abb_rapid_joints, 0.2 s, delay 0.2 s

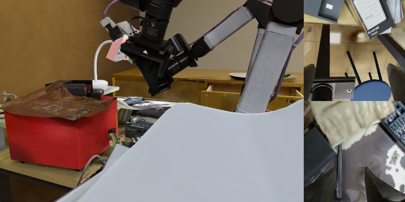R joints 2 81 43 3 -28 -25, 376 -131 119, 70 50 -51, 62 -78 10, 33. L joints -4 76 81 -75 5 -13, 243 171 223, 34 -12 -93, 12 -98 17, 86. Camera 1 770 321, 37 -90 -24, -92 -39 0
T_ROB_R: MoveAbsJ [1.8,81.0,42.8,3.1,-28.4,-25.1], vmax, fine, tool0;
T_ROB_R: g_MoveTo 33.3;
T_ROB_L: MoveAbsJ [-3.7,75.6,81.3,-75.2,5.4,-13.1], vmax, fine, tool0;
T_ROB_L: g_MoveTo 85.9;

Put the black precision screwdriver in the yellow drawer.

T_ROB_R: MoveAbsJ [1.8,80.7,42.1,3.4,-27.9,-24.6], vmax, fine, tool0;
T_ROB_R: g_MoveTo 32.8;
T_ROB_L: g_MoveTo 86.9;
